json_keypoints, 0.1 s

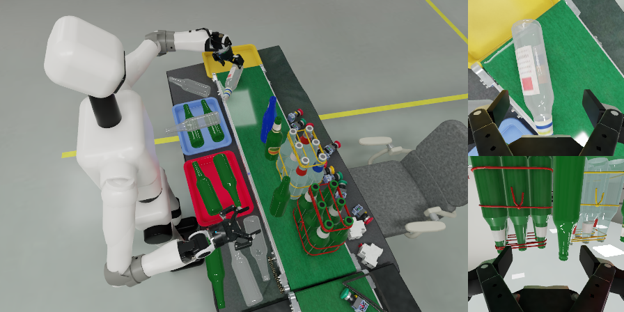R 387 -304 230, 98 20 0, -20 98 0, 88. L 492 504 203, 35 21 -91, 77 -62 15, 88. Camera 227 -661 1215, 13 53 -84, 97 -23 0
{"right": {"points": [269.5, -327.6, 230.1, 397.8, -357.0, 230.0, 376.7, -251.2, 230.2]}, "left": {"points": [449.7, 477.9, 312.2, 533.6, 470.1, 211.1, 450.2, 537.0, 194.7]}}

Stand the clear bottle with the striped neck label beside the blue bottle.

{"right": {"points": [269.6, -327.5, 229.9, 398.0, -357.0, 229.8, 376.6, -250.7, 229.9]}, "left": {"points": [457.0, 495.3, 290.1, 539.0, 496.5, 187.1, 446.8, 551.2, 171.4]}}
